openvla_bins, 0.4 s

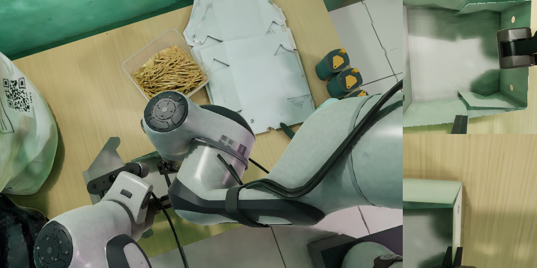R -34 80 817, 7 32 95, 92 -40 7, 3. L -89 160 761, 31 2 95, 88 -39 -28, 1. Camera 869, 0 -15 -99

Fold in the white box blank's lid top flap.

128 128 128 128 128 128 0 129 128 128 128 128 128 1
